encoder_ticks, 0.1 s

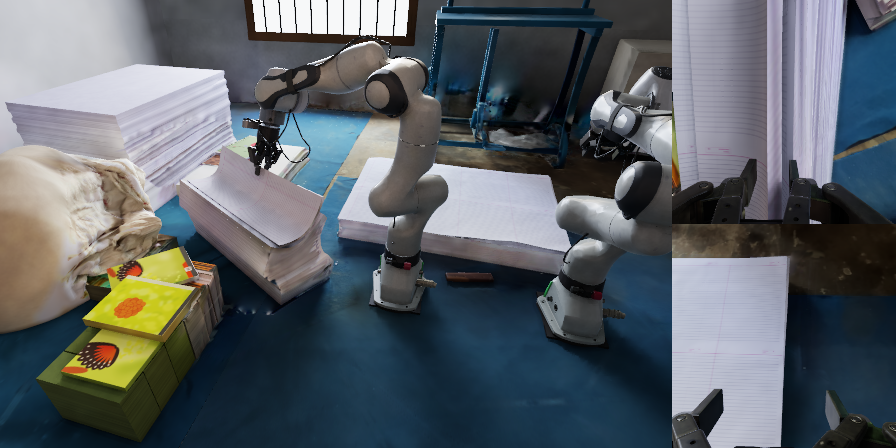R joints -5 -65 -7 -162 -1 125 -9, 346 -322 391, 49 2 -87, 0 -100 -3, 88. L joints 36 -5 33 -120 25 116 -2, 115 806 312, -29 16 -94, 81 -48 -34, 32. Camera -1055 219 938, 80 21 -56, 25 -97 -1
1992,1308,1964,207,2040,3465,1944,88,2454,1994,2421,680,2332,3364,2020,32

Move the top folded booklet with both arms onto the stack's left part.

1992,1308,1964,207,2040,3465,1944,88,2450,1978,2398,638,2418,3375,1943,32
